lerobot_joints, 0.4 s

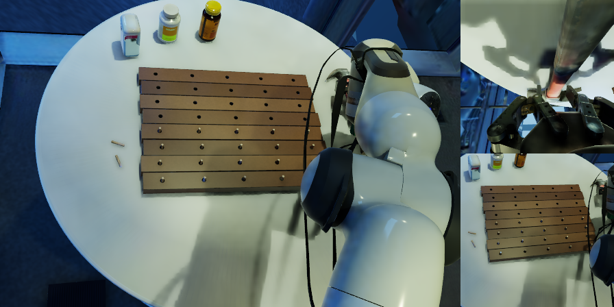R joints -21 72 -6 -60 74 157 -87, 808 -364 18, 71 3 -70, -4 100 0, 48. Camera 105 192 850, 48 -22 -85, -6 -98 21
{"j1.pos": -21.4, "j2.pos": 72.2, "j3.pos": -6.3, "j4.pos": -59.6, "j5.pos": 74.4, "j6.pos": 156.8, "j7.pos": -86.8, "grip.pos": 55}

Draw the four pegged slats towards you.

{"j1.pos": -21.8, "j2.pos": 71.8, "j3.pos": -5.9, "j4.pos": -60.2, "j5.pos": 74.4, "j6.pos": 156.5, "j7.pos": -87.7, "grip.pos": 55}
